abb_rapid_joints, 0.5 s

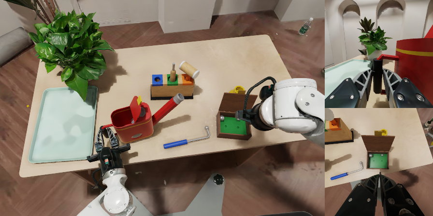R joints -44 -18 40 -129 150 29 -87, 357 -246 193, 30 -5 -95, -18 -98 0, 0. L joints 101 -50 -48 -101 -23 -26 55, 414 247 92, 98 22 -2, 22 -98 3, 19. Camera 93 63 817, 48 -4 -88, -8 -100 0
T_ROB_R: MoveAbsJ [-43.7,-18.1,39.9,-128.6,150.0,28.8,-87.2], vmax, fine, tool0;
T_ROB_R: g_MoveTo 0.0;
T_ROB_L: MoveAbsJ [101.1,-49.9,-47.9,-100.8,-22.9,-25.9,55.4], vmax, fine, tool0;
T_ROB_L: g_MoveTo 18.9;

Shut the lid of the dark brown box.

T_ROB_L: MoveAbsJ [100.7,-50.8,-47.2,-97.4,-22.3,-28.6,54.1], vmax, fine, tool0;
T_ROB_L: g_MoveTo 0.0;
